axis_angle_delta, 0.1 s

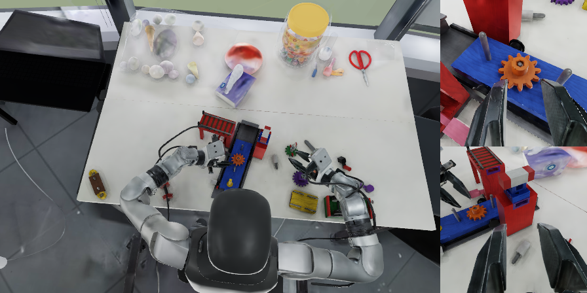R 299 -174 159, 61 70 -38, 75 -66 0, 26. L 310 22 57, 23 -83 -51, -96 -27 0, 28. Camera -41 37 993, 39 2 -92, 9 -100 2

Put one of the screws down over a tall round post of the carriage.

right position: 0.0 0.0 0.0; rotation: -0.96 -0.16 -0.25 0.1; gripper: 2.6
left position: 0.2 0.0 0.3; rotation: -0.90 -0.18 0.40 0.6; gripper: 2.9
